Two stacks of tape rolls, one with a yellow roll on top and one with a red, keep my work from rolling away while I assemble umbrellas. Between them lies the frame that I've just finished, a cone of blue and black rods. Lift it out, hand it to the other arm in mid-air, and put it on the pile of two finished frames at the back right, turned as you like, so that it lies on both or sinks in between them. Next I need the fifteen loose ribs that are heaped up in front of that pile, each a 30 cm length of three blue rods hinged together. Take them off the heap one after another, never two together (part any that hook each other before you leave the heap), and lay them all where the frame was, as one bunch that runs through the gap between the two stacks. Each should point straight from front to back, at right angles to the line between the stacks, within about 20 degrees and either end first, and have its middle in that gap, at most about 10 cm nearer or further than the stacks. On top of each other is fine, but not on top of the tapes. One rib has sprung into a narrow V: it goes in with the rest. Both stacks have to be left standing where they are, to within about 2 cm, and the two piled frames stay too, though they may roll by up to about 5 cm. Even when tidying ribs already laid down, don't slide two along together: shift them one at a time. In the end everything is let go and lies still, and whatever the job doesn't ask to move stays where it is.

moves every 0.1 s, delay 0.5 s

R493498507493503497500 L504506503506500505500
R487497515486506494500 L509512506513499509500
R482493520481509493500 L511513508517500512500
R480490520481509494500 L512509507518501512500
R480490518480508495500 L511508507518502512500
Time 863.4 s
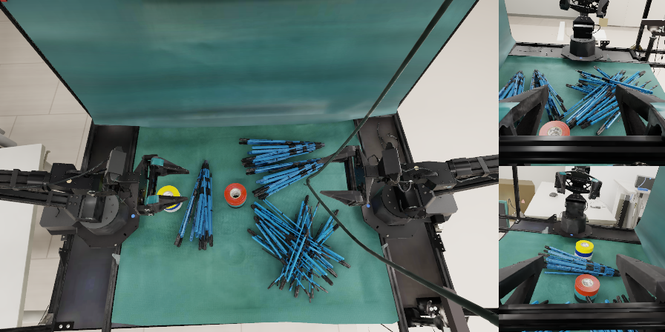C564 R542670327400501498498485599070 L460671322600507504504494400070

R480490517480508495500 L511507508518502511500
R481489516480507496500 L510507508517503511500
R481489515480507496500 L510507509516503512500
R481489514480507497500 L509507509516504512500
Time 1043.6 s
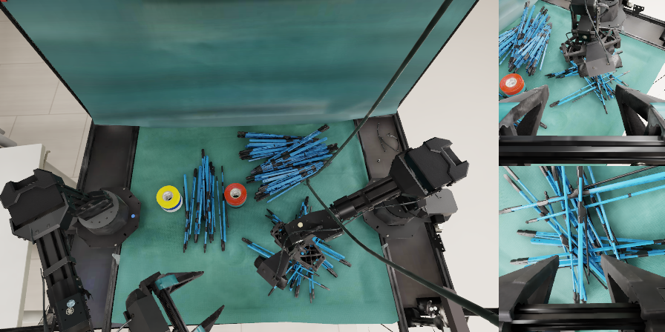C564 R535718288520598496427518566038 L482653260574543551557500418070

hold
hold
hold
R502514498500499500505
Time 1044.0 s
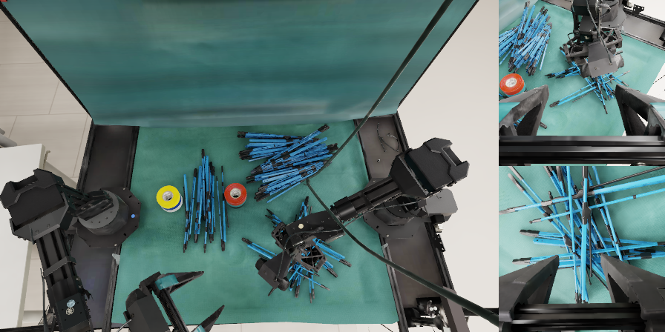C564 R536718287520598496426518565038 L482653260574543551557500418070

R505527497500499500505
R506532496
R505524497
R504521498
R503521499
R504522499
R504519499
R504516499
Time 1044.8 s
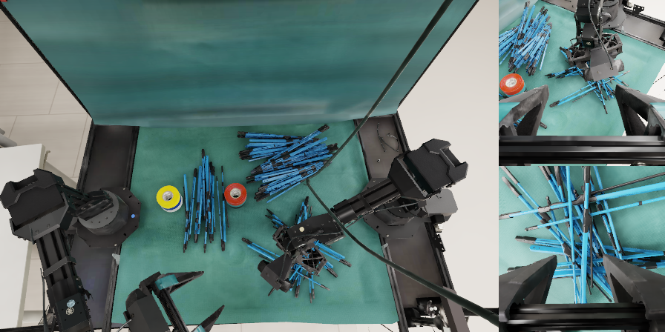C564 R537725287519598495426518565043 L482653260574543551557500418070

R504515499
R503514499
R504514500
R504514499
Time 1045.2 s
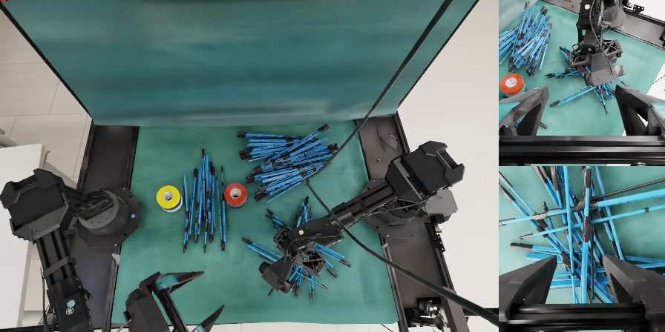C564 R538730286519598495426518565043 L482653260574543551557500418070

R503512500
R503509499
R502506500
R502506500
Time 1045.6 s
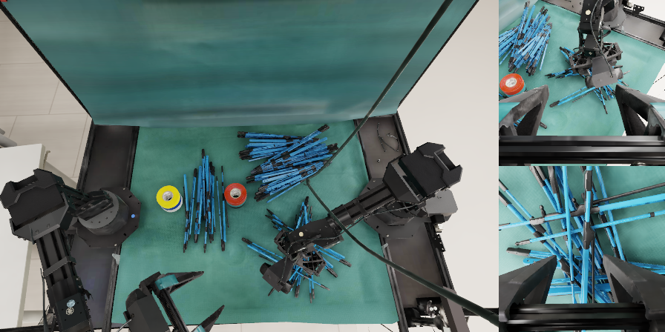C564 R539734286519598495426518565043 L482653260574543551557500418070

R502506500
R502506500
R502504500
R501503500
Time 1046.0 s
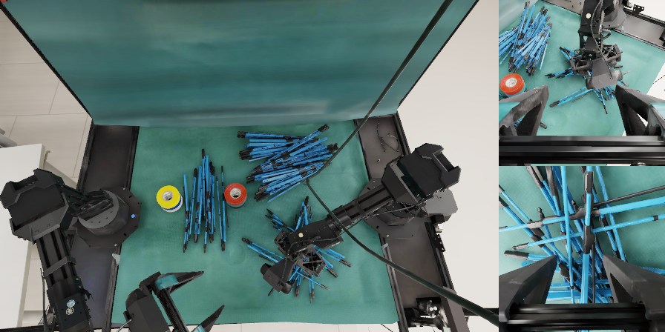C564 R539735286519598495426518565043 L482653260574543551557500418070

hold
hold
hold
hold
hold
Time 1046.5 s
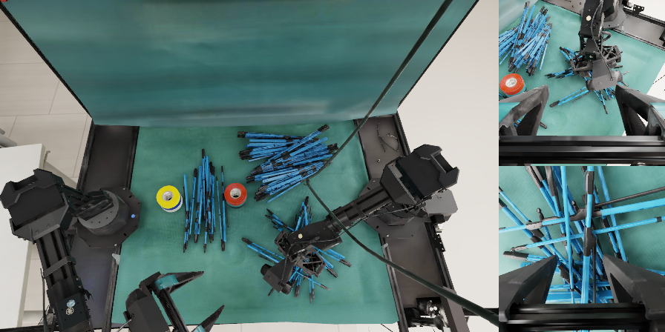C564 R539736286520598496426518565043 L482653260574543551557500418070

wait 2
R500499500500500500460
R500499500500500500460
R499499500500500500472
R500500500500500500481
R500500500500500500481
R500500500500500500481
